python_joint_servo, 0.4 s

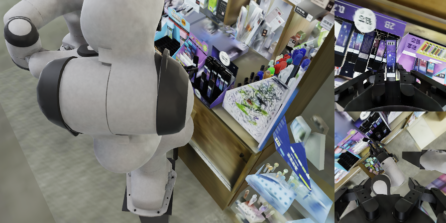R joints -1 -40 0 -134 0 92 44, 184 -102 429, -1 -3 -100, -54 -84 3, 85. L joints -91 90 67 -135 -14 163 21, 355 -67 102, 96 10 -25, -17 94 -29, 22. Camera -125 -739 925, 27 52 -81, 88 -47 0
right.servo_j([-0.018, -0.701, 0.001, -2.336, -0.008, 1.610, 0.772])
right.gripper.move(0.085)
left.servo_j([-1.595, 1.566, 1.178, -2.356, -0.249, 2.839, 0.367])
left.gripper.move(0.022)

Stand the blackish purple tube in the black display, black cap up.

left.servo_j([-1.592, 1.560, 1.175, -2.358, -0.241, 2.848, 0.367])
left.gripper.move(0.000)
